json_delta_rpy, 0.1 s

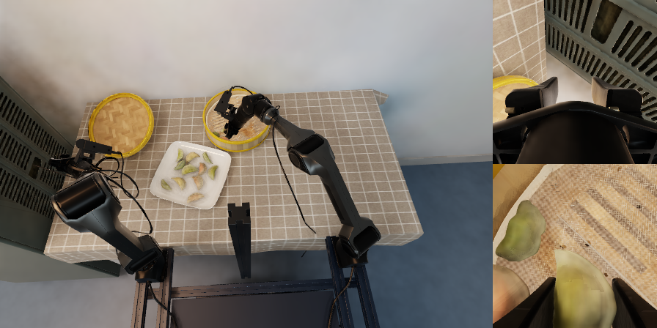R 475 54 50, 21 43 -88, 90 -43 0, 30. L 319 572 148, 59 69 -41, -17 60 78, 42. Camera -167 14 936, 48 -2 -88, -6 -100 -1

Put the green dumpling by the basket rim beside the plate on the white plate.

{"right": {"position": {"x": 0.4, "y": -1.2, "z": 5.9}, "rotation": {"roll": 0.0, "pitch": -0.1, "yaw": -0.3}, "grip": 0.25}, "left": {"grip": 0.41}}
